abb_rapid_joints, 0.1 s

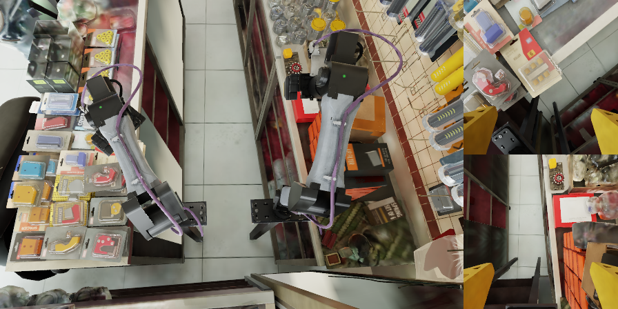R joints -14 76 97 -82 -7 -11, 275 -226 325, 49 0 -87, -1 -100 -1, 93. L joints 26 71 69 -70 -9 -22, 214 315 208, 20 28 -94, 77 -63 -2, 93. Camera -156 24 994, 35 -4 -94, -5 -100 3
T_ROB_R: MoveAbsJ [-13.6,76.2,97.5,-82.4,-6.8,-11.4], vmax, fine, tool0;
T_ROB_R: g_MoveTo 93.0;
T_ROB_L: MoveAbsJ [26.3,71.0,68.9,-70.3,-9.0,-22.5], vmax, fine, tool0;
T_ROB_L: g_MoveTo 93.0;

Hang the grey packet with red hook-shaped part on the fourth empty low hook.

T_ROB_L: MoveAbsJ [31.2,67.8,59.9,-63.5,-17.2,-38.7], vmax, fine, tool0;
